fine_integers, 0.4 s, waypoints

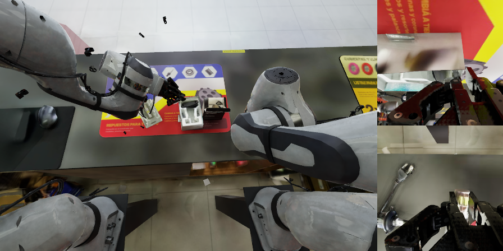R 252 -244 80, -15 -8 -99, -3 100 -7, 21. L 467 0 63, 4 -68 -73, 100 7 0, 15. Camera 77 5 711, 36 -4 -93, -5 -100 2
25203,-24374,8031,381,-29914,1155,2084,46658,-43,6345,17124,18320,-6825,1521

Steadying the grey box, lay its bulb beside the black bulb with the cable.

25455,-24750,3761,452,-29870,1165,33,46610,2169,9799,17731,19036,-6076,1460
